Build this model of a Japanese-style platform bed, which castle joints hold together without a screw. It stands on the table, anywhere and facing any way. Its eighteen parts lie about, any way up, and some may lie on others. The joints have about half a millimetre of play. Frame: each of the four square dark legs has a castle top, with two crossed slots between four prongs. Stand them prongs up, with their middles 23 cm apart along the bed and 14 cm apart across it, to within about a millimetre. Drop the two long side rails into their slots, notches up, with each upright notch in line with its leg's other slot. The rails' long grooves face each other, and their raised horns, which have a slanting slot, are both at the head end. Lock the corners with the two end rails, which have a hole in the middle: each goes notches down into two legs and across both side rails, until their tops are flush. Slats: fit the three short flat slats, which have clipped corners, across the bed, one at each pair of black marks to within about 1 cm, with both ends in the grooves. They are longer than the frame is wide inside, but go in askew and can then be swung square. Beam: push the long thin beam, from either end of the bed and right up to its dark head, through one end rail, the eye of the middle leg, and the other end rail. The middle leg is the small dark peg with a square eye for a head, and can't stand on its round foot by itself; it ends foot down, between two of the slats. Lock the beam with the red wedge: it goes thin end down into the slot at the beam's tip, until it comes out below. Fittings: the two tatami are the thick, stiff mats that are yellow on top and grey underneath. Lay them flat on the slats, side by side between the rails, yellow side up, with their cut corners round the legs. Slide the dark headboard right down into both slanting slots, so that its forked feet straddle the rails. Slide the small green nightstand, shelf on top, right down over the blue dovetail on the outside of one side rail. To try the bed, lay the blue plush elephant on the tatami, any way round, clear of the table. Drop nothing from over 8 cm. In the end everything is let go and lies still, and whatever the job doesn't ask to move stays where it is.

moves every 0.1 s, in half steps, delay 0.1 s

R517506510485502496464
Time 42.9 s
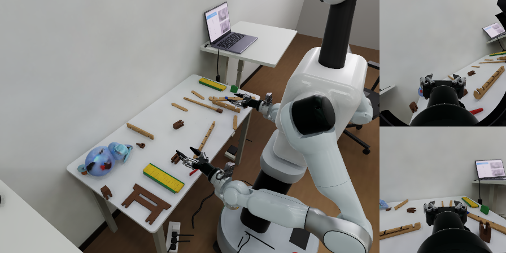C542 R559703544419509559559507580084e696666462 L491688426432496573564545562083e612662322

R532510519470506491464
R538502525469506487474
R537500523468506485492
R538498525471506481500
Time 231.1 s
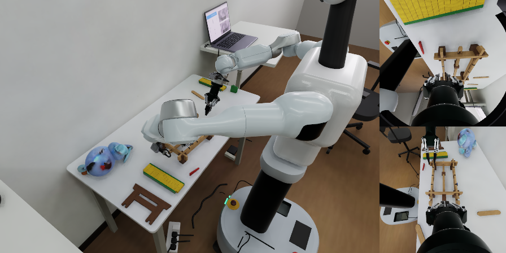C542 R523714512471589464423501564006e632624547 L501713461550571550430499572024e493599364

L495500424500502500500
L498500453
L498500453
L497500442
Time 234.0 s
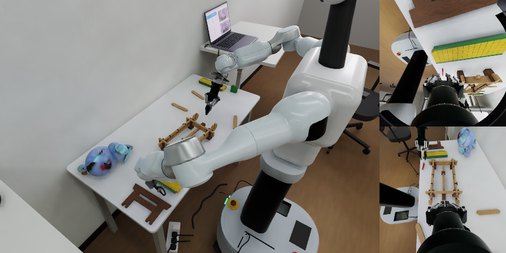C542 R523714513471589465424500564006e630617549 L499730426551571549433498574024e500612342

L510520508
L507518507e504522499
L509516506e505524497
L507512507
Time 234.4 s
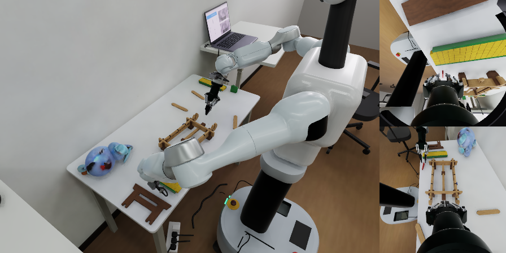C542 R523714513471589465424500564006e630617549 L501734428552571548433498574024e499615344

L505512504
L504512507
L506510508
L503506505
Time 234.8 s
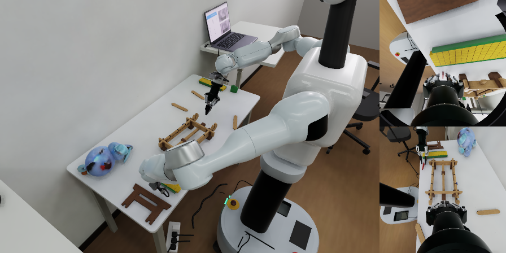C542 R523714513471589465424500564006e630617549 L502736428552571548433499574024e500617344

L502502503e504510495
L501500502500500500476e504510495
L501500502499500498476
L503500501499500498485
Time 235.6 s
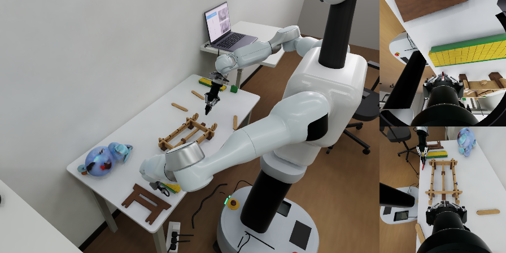C542 R523714513471589465424500564006e630617549 L502736429552571548433499574005e500618344

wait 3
R530506509508490497536 L498472501502498499495
R559512516514482493536 L498442504503494498495
R551510514512486492526 L494448506504496499495
R550508517513486494508 L497464509509488499495
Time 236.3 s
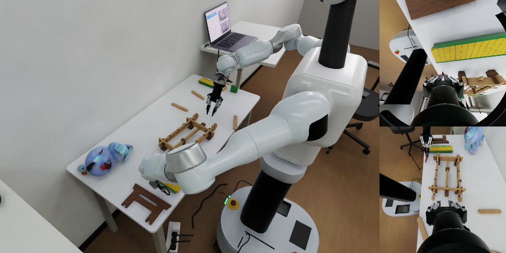C542 R530716514476592468419499558037e632615549 L502730429551570550431499572005e501615340

R563510518517482493500 L497472509512478497495
R562510516514484493500 L497476502512478497495e527504451
R562510516514484493500 L500478507512478497495e528508452
R567512520516480492500 L496474512516474494495
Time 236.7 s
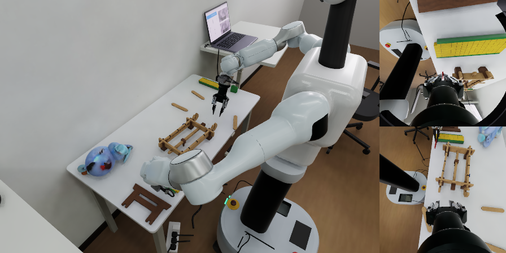C542 R541718517484596476412497548041e635612550 L500725430544565562422494562005e505614332

R561510515513482494500 L500478507513478494495
R557510517514484493500 L499480506511478495495
R568512519516482492500 L497474509514474496495
R561510515514484493500 L497478507511478495495
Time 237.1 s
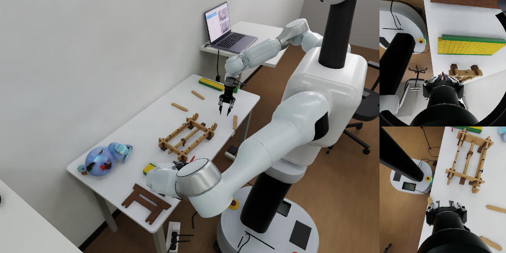C542 R552721521491598484407497536041e639609550 L499720432534557574412492546005e510614325

R562512516514484493500 L500480507510478493495
R567514518516480492500 L496478512513474494495
R559512513513484494500 L501484504511478495495
R547530512511488495500 L499484506510476493495e525506473
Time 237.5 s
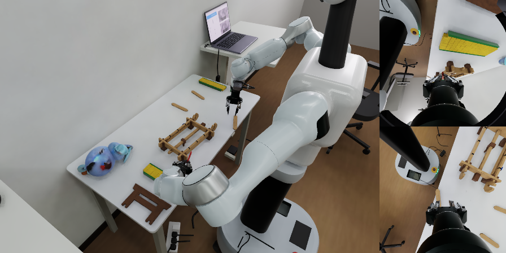C542 R565723524498600494403499523041e643607550 L497716434522550584405492530005e514613319

R542550513509488496500 L494482509513468491495e525506473
R531538503504492495500 L495486511515464490495
R518516498 L501492509514466488495
L501494509511466488495
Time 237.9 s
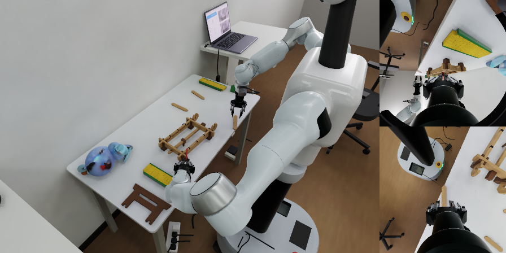C542 R571730526500600499401501517041e645607550 L495713435504541591400496506005e518614315

L498496508511464488495
L499494510513464487495
L501496509512466485495
L503494512512466485495e513524494
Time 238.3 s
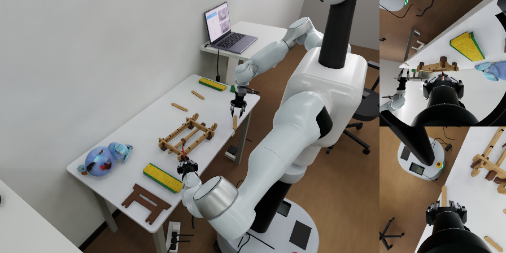C542 R571730526500600499401501516041e645607550 L492712437482534592402504479005e519615314

L502494513510466486495e513528494
L500494514510466483495
L498492516509466482495
L498492516509466482495
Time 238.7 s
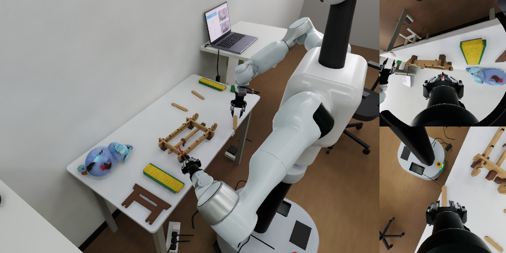C542 R571730526501600499401501516041e645608550 L490711438465532588410514459005e521619313

L498490516509466482495
L498492516508466480495e509536503
L500490517508468480495e512538504
L498492516509468477495
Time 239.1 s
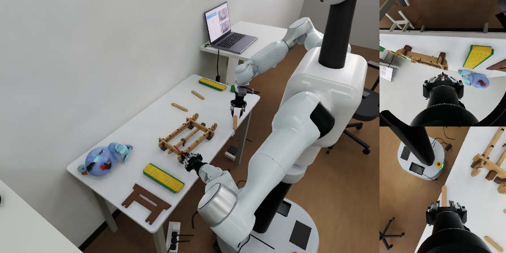C542 R571730526501600499401501516041e645608550 L488710440445534577429529436005e521625315

L496492515509468477495
L494490516509468477495
L497490517508470476495e512542511
L495488518507470474495e516544509
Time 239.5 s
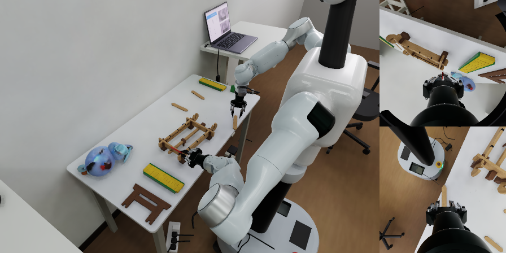C542 R571730526501600499401501516041e645608550 L486710441434540564451542423005e521631318

L493490514507470474495
L495488518507472474495
L492488517505474472495
L489484519505474472495e513544520
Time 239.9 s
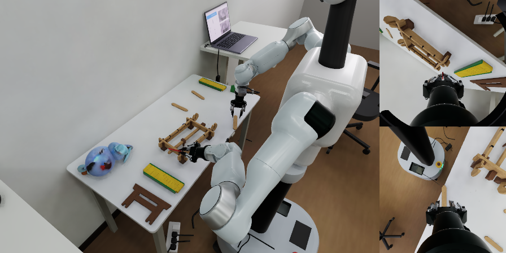C542 R571730526501600499401501516041e645608550 L485710442431553550478551417005e523639321

L488484518505474472495e519550518
L493490514508474468495
L491488516506476469495
L488484518506478469495
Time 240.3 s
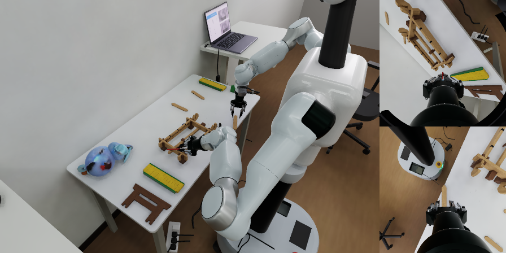C542 R571730526501600499401501516041e645608550 L483709444436566539506555417005e524646326

L485484520508480468495e510540529
L481488515505480468495e513542530
L485494510505480465495
L482490512507482467495
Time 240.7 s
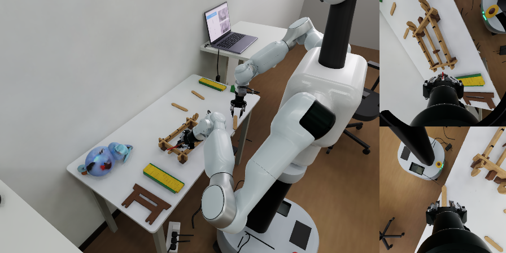C542 R571730526501600499401501516041e645608550 L482707447449579533530553421005e524652332

L480488513507482467495
L481490515507484464495
L480490513507486464495
L479490512507488464495
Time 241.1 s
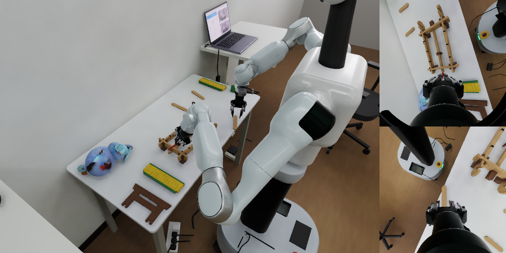C542 R571730526501600499401501516041e645608550 L481706449468589532552545427005e522654338

L482490512509490463495
L482490512509490463495
L481492511509490463495e472478519
L483492514510494462495e467470515
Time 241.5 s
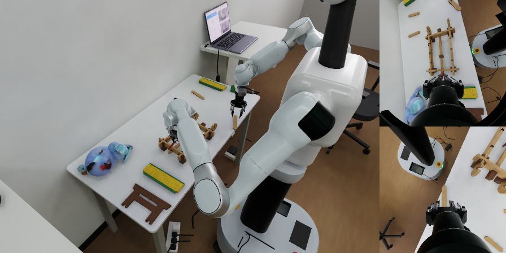C542 R571730526501600499401501516041e645608550 L479705451488593535565534432005e520655342

L476494507510496464495
L478496507509496463495
L483494511510498462495e475482527
L483494514513500462495e471474525
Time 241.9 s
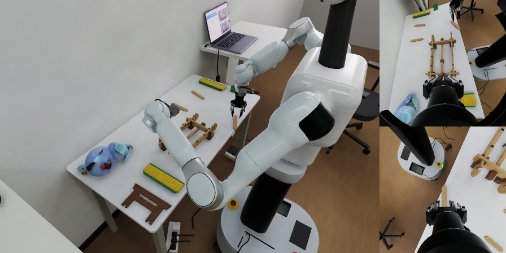C542 R571730526501600499401501516041e645608550 L478703454517589543574518435005e514651347

L476498507513500465495
L481504508514502464495
L486506512516504463495
L487520506510500476495e482482527
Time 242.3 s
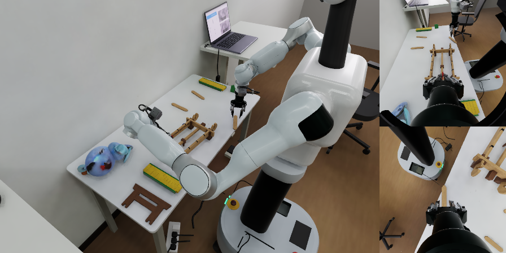C542 R571730526501600499401501516041e645608550 L476703457540576551575505434005e510649353

L487532499502498492495
L496530498
L498522504
L499518506502500499495e487478499
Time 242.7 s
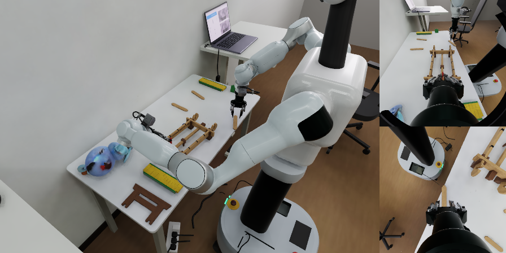C542 R571730526501600499401501516041e645608550 L474707457545572553575502434005e508647357

L499516503e485472496
L496520493497500499495
L495518496
L496522498499498498495
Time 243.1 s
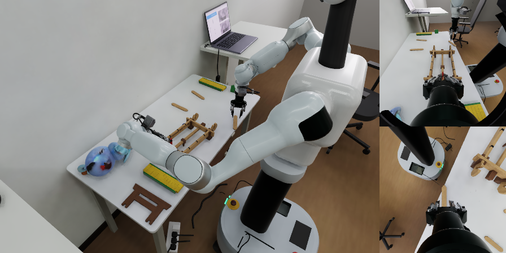C542 R571730526501600499401501516041e645608550 L475709458546570554575502433005e506644357

L498522497e493488500
L498520497e493486500
L500522493
L500520493
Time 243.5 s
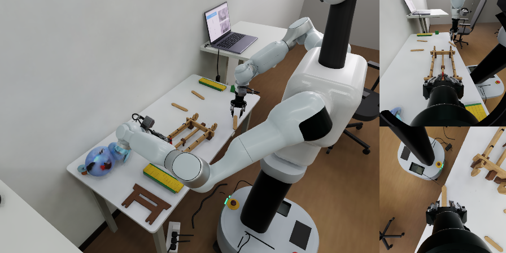C542 R571730526501600499401501516041e645608550 L474709459547569555575503434005e505642357

L500520493
L500520493
L500520493
L500520493
L500520493
L498522494
L498522494
L500522493e496492501
L500522493e496492501
L500522493
L500522493
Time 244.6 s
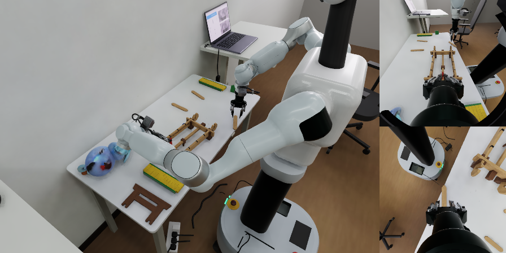C542 R571730526501600499401501516041e645608550 L474709459547569555575503434005e505641357

L500522493
L500522493
L500522493
L497522492
L497524492
L497526492
L499528491e492486503
L499530491e491484501
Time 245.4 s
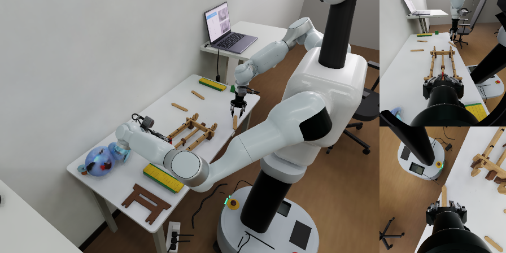C542 R571730526501600499401501516041e645608550 L474709459547569556575503434005e504640357

L499534491494500502495
L500500500500500500495
hold
hold
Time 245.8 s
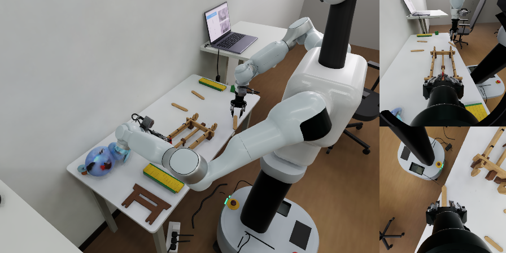C542 R571730526501600499401501516041e645608550 L474709459547569556574503433005e503638356

hold
hold
L501500497
L498498494496500501495
L498496494
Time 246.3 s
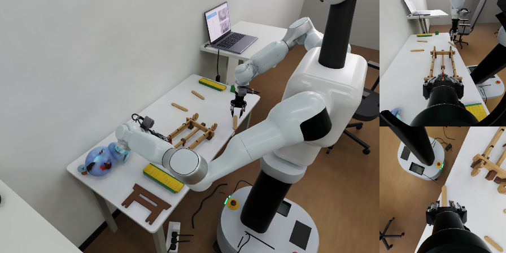C542 R571730526501600499401501516041e645608550 L474709458547569555575503434005e503638356

L497494492494500502495
L499494496e491478494
L500492500e492480496
L499498498
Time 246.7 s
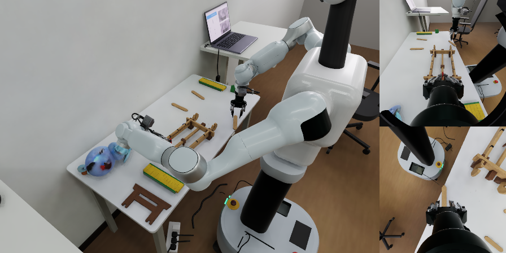C542 R571730526501600499401501516041e645608550 L474709457546571553575501434005e502636355

hold
L499498503
L499502503
L499506503e492484503
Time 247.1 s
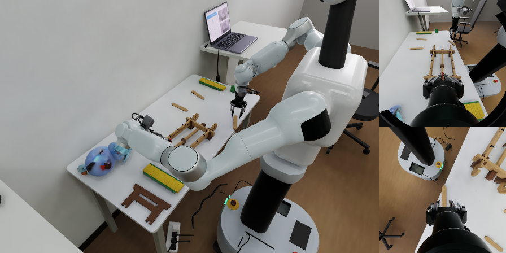C542 R571730526501600499401501516041e645608550 L474709457546571553575501434005e502635355

L501508502e491480501
L498508497
L498506497
L497508499
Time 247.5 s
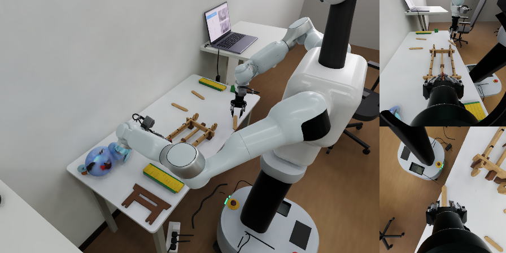C542 R571730526501600499401501516041e645608550 L474710457547571553575501433005e501633356

L498512501
L500516500
L501518502e494490506
L500518500e493488507
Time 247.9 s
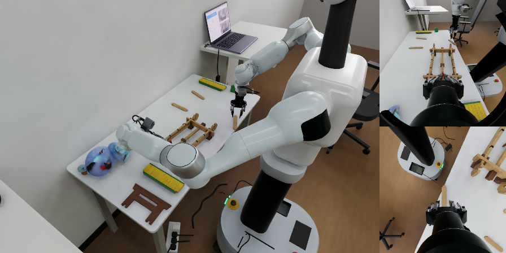C542 R571730526501600499401501516041e645608550 L474712457546571554575501434005e501633356

L499516498
L498514501
L499514503
L501516502
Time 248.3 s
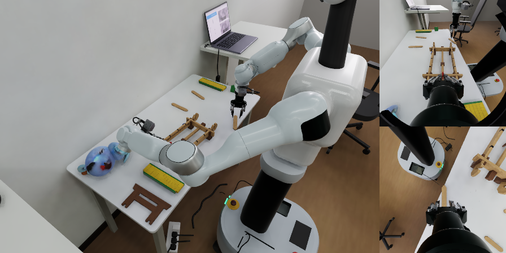C542 R571730526501600499401501516041e645608550 L474715457546571553575501434005e500633358

L500518500
L500518500
L500518500
L500516500e496492508
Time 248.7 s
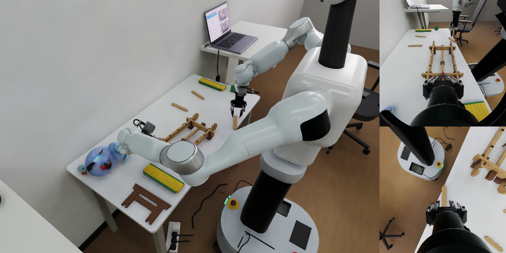C542 R571730526501600499401501516041e645608550 L474718457546571553575501434005e501634359

L500516500e494492509
L499516498
L500516500
L500512500
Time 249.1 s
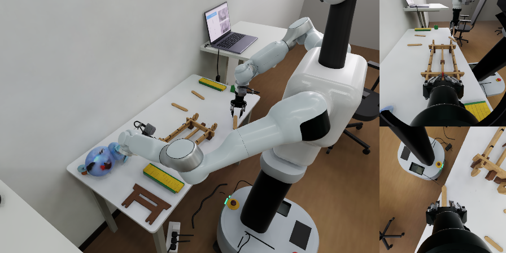C542 R571730526501600499401501516041e645608550 L474721458546571553575501433005e500633360

L499506498
L499506498
L499506498
L499506498
L499506498
L499504498
L499504498
L499506498500500500514
L499506498500500500513
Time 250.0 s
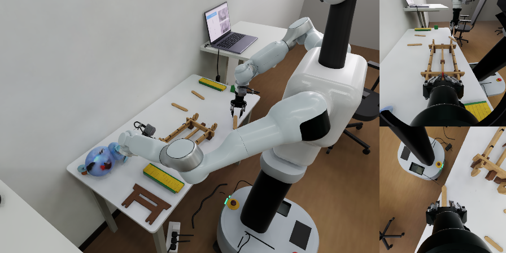C542 R571730526501600499401501516041e645608550 L474722458547571554575501433006e500634361

L499504498500498500510
hold
hold
hold
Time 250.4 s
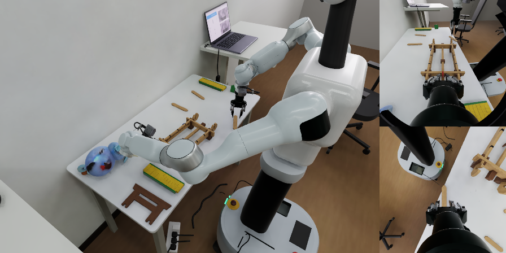C542 R571730526501600499401501516041e644608550 L474722458546571554575501434017e500634360

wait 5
R500516500 L497488495
R500532500 L493478490
R501538497 L487470487
R502536496 L486466490
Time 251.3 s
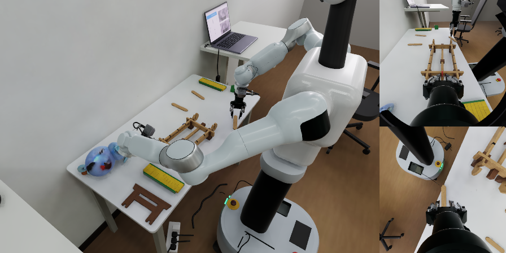C542 R571733527500600499401500517041e644609550 L473720456546571554575501434017e500632359

R502528496 L486466490
R502522496 L488466489
R501514497 L491478494
R501506497 L496480501e493478500
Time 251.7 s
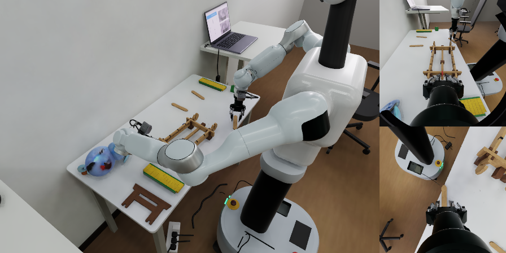C542 R571738526500600499401501517041e642611550 L471714453546571554575501434017e500630356

R501502497 L499480503e493476500
L497480499
L499482498
L500482500
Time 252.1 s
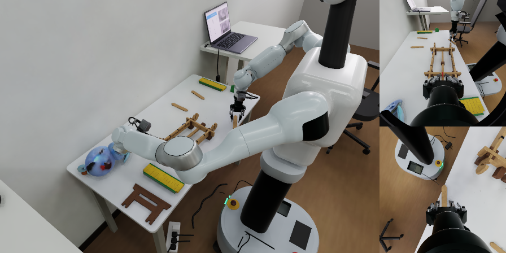C542 R571738526501600499401501517041e641611550 L471711454546570554575501434017e499626356

L500482500
L499482503
L499486503
R499500498500500500460 L499490503e495486503
